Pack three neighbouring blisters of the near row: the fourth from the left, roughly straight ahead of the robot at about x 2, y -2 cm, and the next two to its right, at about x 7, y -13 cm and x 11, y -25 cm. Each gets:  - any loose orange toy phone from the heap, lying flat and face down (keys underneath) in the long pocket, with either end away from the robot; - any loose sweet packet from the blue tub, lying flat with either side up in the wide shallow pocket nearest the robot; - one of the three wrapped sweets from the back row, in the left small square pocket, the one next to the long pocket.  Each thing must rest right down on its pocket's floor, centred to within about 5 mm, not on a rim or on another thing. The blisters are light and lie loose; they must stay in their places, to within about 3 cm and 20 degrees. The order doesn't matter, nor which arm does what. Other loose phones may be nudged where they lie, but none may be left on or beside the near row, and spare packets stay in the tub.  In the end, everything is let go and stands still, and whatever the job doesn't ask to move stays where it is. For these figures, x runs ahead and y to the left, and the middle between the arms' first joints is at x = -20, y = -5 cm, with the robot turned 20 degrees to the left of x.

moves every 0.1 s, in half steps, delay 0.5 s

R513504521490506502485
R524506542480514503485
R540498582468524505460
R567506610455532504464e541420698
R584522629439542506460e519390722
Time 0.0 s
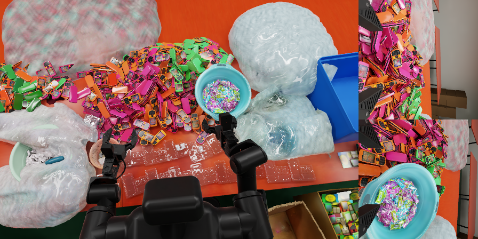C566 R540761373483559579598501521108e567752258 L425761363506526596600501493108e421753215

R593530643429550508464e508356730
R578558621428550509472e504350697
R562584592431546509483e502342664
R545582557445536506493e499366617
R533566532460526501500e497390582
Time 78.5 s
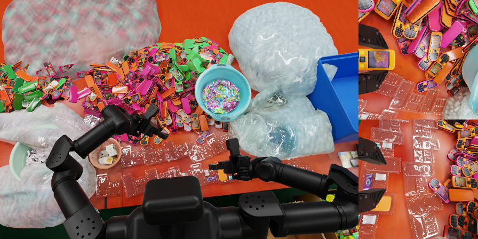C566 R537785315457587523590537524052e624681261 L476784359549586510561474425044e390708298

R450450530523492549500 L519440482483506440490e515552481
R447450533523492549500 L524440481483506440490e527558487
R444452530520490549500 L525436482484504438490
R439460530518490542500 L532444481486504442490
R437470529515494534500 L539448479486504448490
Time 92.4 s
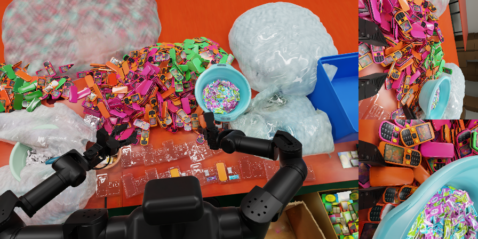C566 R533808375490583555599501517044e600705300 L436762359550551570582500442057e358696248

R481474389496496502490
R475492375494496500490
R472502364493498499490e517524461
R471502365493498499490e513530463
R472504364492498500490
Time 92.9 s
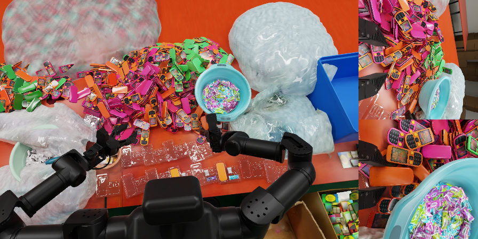C566 R535799368491583554599500517044e605702296 L436762359550551570582500442057e358696248

R471502365492498500490
R472502361492496500490
R469502361492496500490
R473518375492498500490
R474530390492498500490e484558468
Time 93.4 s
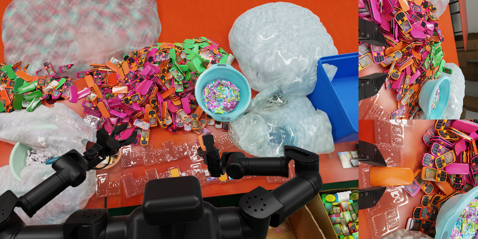C566 R529796337491585552598499519044e610705288 L436762359550551570582500442057e358696248

R487540435493498499490e489544471
R495544473
R501524499
R500506500
R500500500
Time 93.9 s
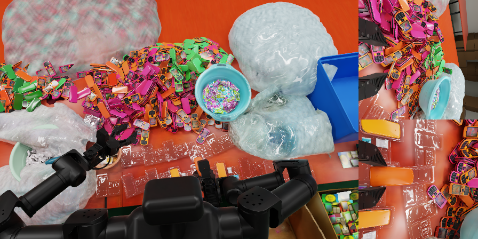C566 R522798304491588547598499521044e608715283 L436762359550551570582500442057e358696248

hold
R499512499500504500490
R499522499499508501490
R500520497497506500490
R500514500
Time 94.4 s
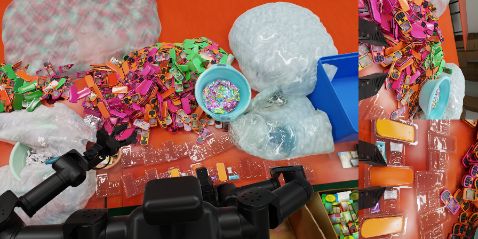C566 R522804301491589545598499521044e606720279 L436762359550551570582500442057e358696248

R499512501
R500512500
R499508499500500500514
R499506499500500500509
R499504499500500500507
hold
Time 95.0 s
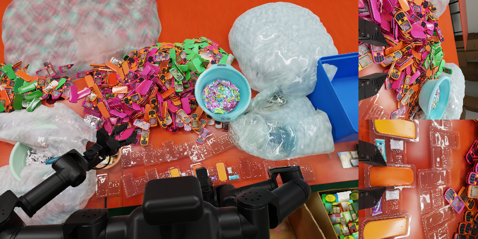C566 R522808300492589545598500517044e605722279 L436762359550551570582500442057e358696248

hold
hold
R500492500
R500482500
R501466501
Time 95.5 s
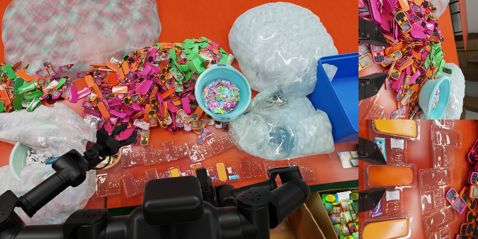C566 R522809300493589545598499517051e605722279 L436762359550551570582500442057e358696248

R500454503
R507428496497498500500
R514408485493496499500
R518404484493496499500e535452486
R516410483493496499500e532454484
R515434484493498499500
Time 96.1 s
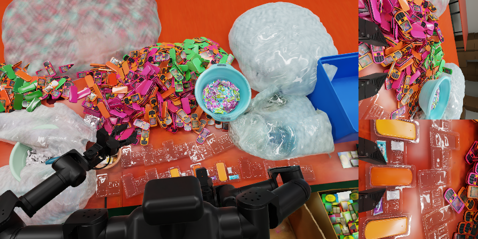C566 R522804300493589544598499517051e607720279 L436762359550551570582500442057e358696248

R510454493
R506476500
R503492500
hold
hold
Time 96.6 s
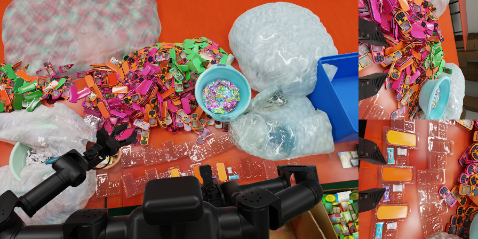C566 R525783294492593537598500521051e612711278 L436762359550551570582500442057e358696248

hold
hold
hold
hold
hold
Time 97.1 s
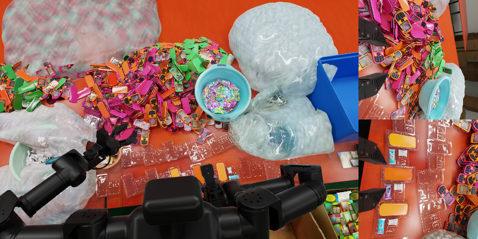C566 R526781294492593537598500521051e614709277 L436762359550551570582500442057e358696248

hold
hold
hold
hold
hold
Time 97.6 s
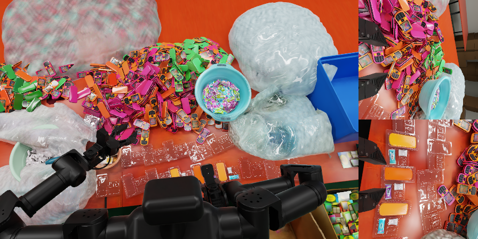C566 R526781294492593537598500521051e614709277 L436762359550551570582500442057e358696248

hold
hold
hold
hold
hold
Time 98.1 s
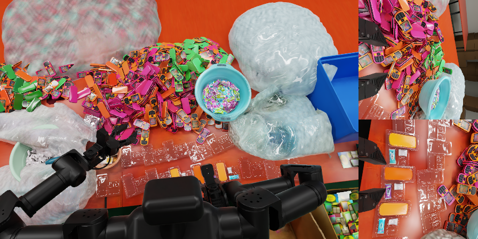C566 R526781294493593537598500521051e614709277 L436762359550551570582500442057e358696248

done
